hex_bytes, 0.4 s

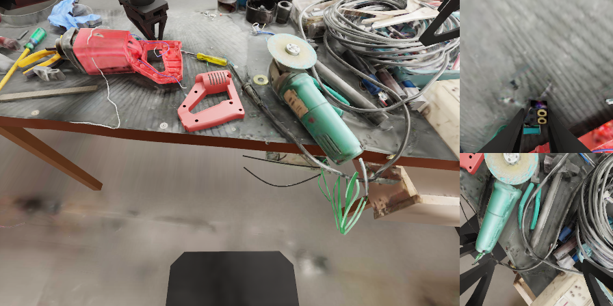R 291 147 298, -27 94 22, 64 0 77, 99. L -193 316 525, 0 100 -1, 76 0 -65, 25. Base. Camera 329, 1 87 50, 100 -1 0

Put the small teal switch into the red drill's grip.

80080080080080080001D7F47D971A83C7D1807D5E800800800
